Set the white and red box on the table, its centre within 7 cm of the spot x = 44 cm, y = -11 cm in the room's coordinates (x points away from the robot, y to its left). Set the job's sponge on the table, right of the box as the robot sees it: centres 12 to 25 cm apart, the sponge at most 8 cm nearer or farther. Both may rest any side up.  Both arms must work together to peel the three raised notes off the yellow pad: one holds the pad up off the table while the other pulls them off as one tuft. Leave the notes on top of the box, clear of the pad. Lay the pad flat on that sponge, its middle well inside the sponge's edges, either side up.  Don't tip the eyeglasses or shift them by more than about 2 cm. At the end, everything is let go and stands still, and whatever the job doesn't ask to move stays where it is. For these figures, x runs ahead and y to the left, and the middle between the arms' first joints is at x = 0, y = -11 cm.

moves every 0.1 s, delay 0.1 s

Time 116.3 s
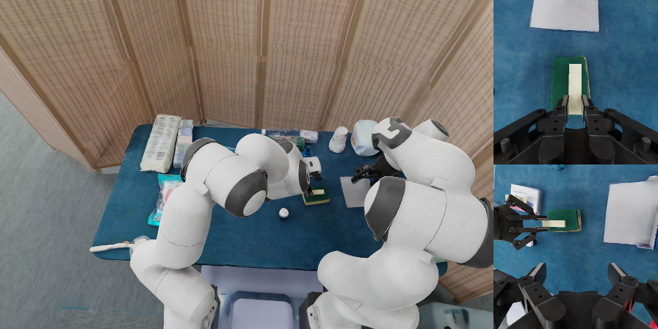C555 R606741396460592497591540508084e581623307 L566775408543590503510499401016e487642342

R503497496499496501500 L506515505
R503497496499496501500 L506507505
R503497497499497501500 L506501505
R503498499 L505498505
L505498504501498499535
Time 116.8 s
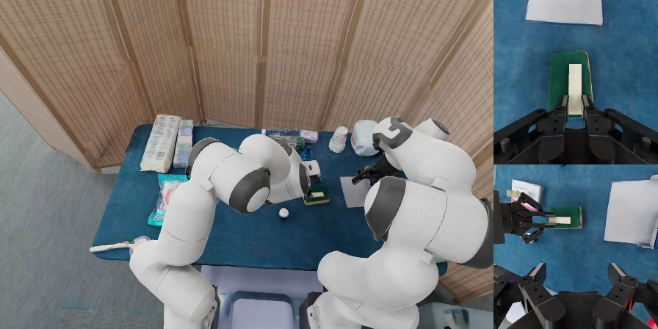C555 R607740395460592495591540510084e582623307 L567780408543590503510499401016e489646345

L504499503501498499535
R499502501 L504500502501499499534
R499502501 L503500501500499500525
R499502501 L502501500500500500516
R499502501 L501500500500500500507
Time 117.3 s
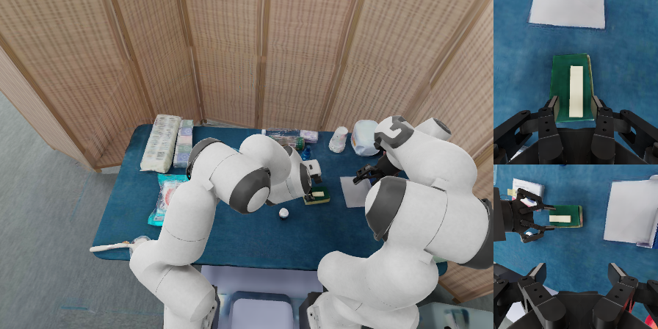C555 R607740395460591495591540511084e582623307 L568780409544590504511499401048e489646345

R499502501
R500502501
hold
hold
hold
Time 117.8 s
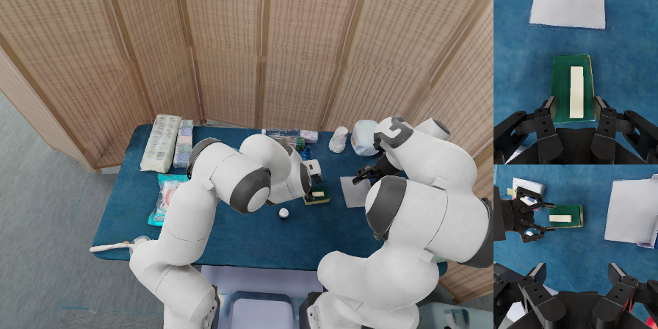C555 R607740395460591495591541511084e582623307 L568780409544589504511499401051e489646345

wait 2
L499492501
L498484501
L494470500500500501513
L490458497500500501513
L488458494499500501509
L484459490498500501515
